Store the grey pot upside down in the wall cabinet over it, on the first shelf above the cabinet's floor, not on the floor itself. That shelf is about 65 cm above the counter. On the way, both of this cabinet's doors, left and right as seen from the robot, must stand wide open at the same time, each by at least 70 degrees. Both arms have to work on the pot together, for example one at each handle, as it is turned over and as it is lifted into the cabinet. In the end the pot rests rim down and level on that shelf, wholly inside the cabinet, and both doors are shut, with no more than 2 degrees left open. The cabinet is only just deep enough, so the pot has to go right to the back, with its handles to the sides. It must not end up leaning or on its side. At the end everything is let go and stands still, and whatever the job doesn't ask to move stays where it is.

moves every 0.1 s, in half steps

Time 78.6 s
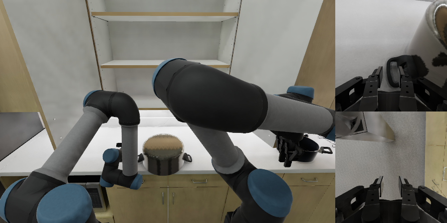C525 R619619376507599487508513599028 L440688468522564574598485484028

R409552508507506446500
R421548503512506451500
R438544499518504459500
R454534498517504469500
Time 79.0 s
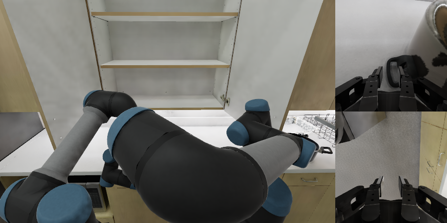C525 R606628376535593493514502599028 L440688468522564574598485484028

R472522498512502481500
R488510501505502492500
R496504500
hold
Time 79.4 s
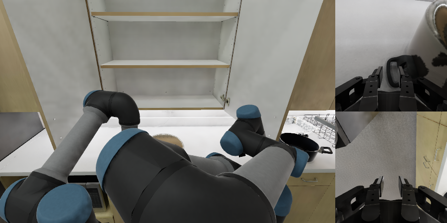C525 R603630376541591496515497599028 L440688468522564574598485484028

hold
hold
hold
R500500504
R503498512504502500500
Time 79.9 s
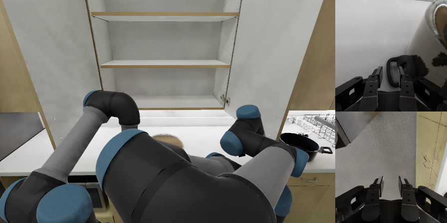C525 R603630376541591496515497599028 L440688468522564574598485484028

R506494525510506501500
R509488539516510499500
R511486553518512502500
R512484567522514502500
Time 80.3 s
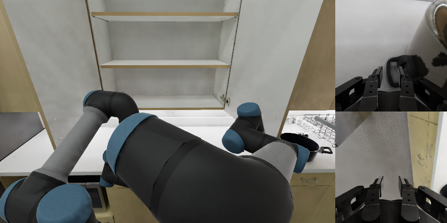C525 R605628383540592503522488597028 L440688468522564574598485484028

R515484580526516504500
R514486594532520505500
R513490606534522507500
R508494617535524511500
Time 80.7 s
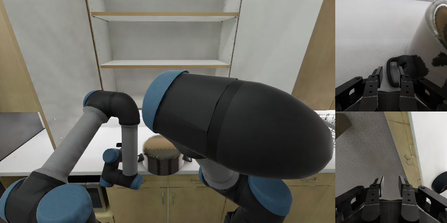C525 R607626400538591515534471589028 L440688468522564574598485484028

R505500625537524513500
R500506635539524517500
R492516640540526520500
R484526643540526524500
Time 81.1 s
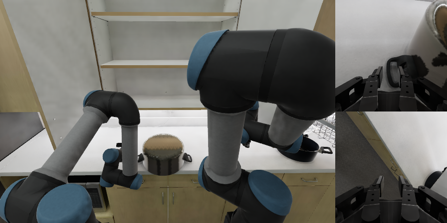C525 R607628424532589532552456573028 L440688468522564574598485484028

R474538642538526527500
R464548641537524531500
R452558638535524535500
R439568629535524537500
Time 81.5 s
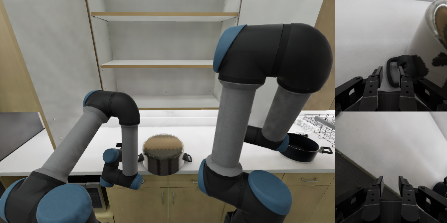C525 R600637449520585548571453552028 L440688468522564574598485484028

R429576618531522539500
R419584603529520541500
R412588589524518542500
R405594572522518542500
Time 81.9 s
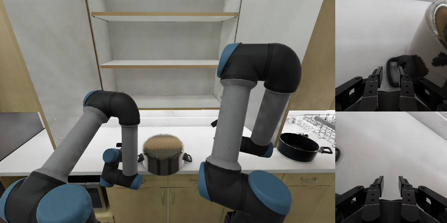C525 R585653467506579561588466535028 L440688468522564574598485484028

R401594558518516542500
R400596542516514542500
R399592525514510541500
R403588510511508539500
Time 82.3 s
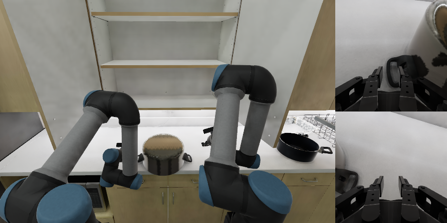C525 R567670474492572569596488524028 L440688468522564574598485484028

R408582500507508537500
R416574491505506533500
R425566485505506531500
R435554482504504524500
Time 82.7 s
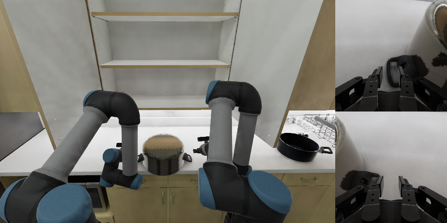C525 R552683472480567572598507520028 L440688468522564574598485484028

R447544483502502520500
R461532487501502514500
R477520490501500510500
R490510497
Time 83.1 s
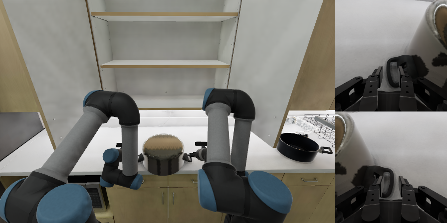C525 R546688470476564573597515519028 L440688468522564574598485484028

R498504500
hold
hold
hold
R497506508502500500488 L501506508502498498488
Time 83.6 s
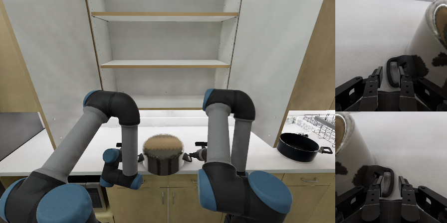C525 R546688470475564573597516519028 L440688468522564574598485484028

R495510514504502500488 L503510516506498499488
R494514520506502501489 L502514520508498499489
R494512518508502501500 L503512516506500501500
R495510516506500501500 L503512514506500499500
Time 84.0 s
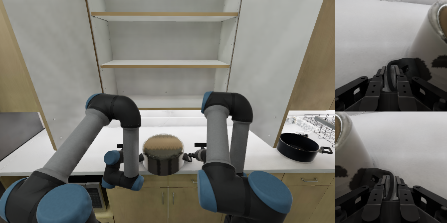C525 R545690473476561575597515519016 L441690471522561576598485484016

R495508512506500501500 L501510512
R495510508 L499512510
R497512506 L499510506
R498514504 L500512504
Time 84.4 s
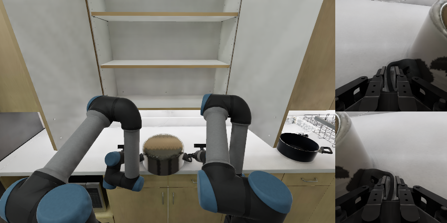C525 R545692475476559577597515519016 L441692473522559577597484484016

R498512504 L500512504
R498512502 L498512504
R498508504 L498510504
R498508504 L498508502
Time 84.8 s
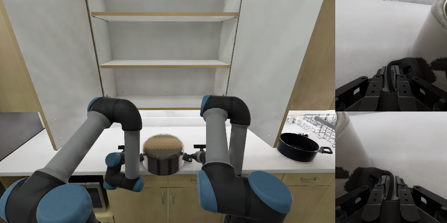C525 R544694475476559577597515519016 L442694473522559577597484484016

R498508504 L500508502
R498508502 L498506502
R498508502 L498506502
R498506502 L498506502
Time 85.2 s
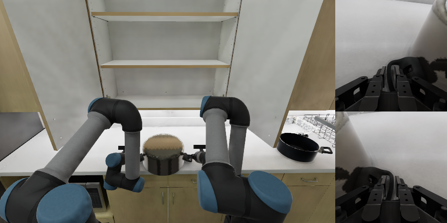C525 R544695476476559577597515519016 L442695474522559577597484484016

R498506500 L500506502
R500506500 L500506502
R500508500 L498506500
R500506500 L498508500
